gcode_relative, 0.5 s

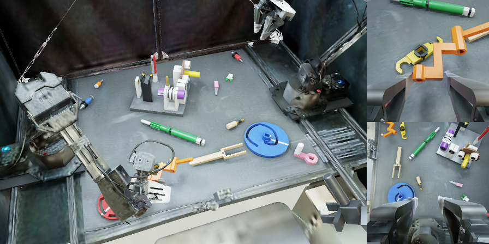R 19 -238 351, -2 38 -92, 100 0 -2, 33. L -223 181 65, 69 -38 -62, -46 -89 2, 40. Camera -712 228 864, 64 -19 -74, -29 -96 0

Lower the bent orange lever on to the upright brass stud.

T1 G91 G1 X0.0 Y0.0 Z0.0 A0.0 B0.0 C0.0 S33.0
T2 G91 G1 X-1.2 Y0.5 Z2.3 A0.0 B0.0 C0.0 S0.0
